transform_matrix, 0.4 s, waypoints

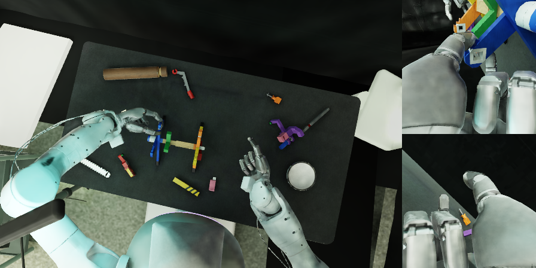R 432 -164 123, 80 57 21, -19 -10 98, 37, tips -52 -73 200, -48 -118 200, -27 -79 96, -7 -82 91, 12 -87 82. L 421 174 133, -36 -87 -35, 70 0 -71, 27, tips -51 77 194, -50 115 195, -26 78 96, -7 82 92, 11 86 82. Camera 381 10 1287, 4 1 -100, 16 -99 0
right matrix: -0.575 -0.189 0.796 0.432 0.818 -0.105 0.566 -0.164 -0.024 0.976 0.215 0.123; gripper: 0.037; thumb: -0.052 -0.073 0.200; index: -0.048 -0.118 0.200; middle: -0.027 -0.079 0.096; ring: -0.007 -0.082 0.091; little: 0.012 -0.087 0.082
left matrix: -0.616 0.703 -0.355 0.421 0.498 -0.002 -0.867 0.174 -0.611 -0.711 -0.349 0.133; gripper: 0.027; thumb: -0.051 0.077 0.194; index: -0.050 0.115 0.195; middle: -0.026 0.078 0.096; ring: -0.007 0.082 0.092; little: 0.011 0.086 0.082

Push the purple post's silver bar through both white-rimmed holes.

right matrix: -0.231 -0.062 0.971 0.440 0.935 -0.290 0.204 -0.217 0.269 0.955 0.125 0.098; gripper: 0.039
left matrix: -0.616 0.704 -0.355 0.421 0.498 -0.002 -0.867 0.174 -0.611 -0.711 -0.349 0.133; gripper: 0.000; thumb: -0.051 0.076 0.194; middle: -0.026 0.078 0.097
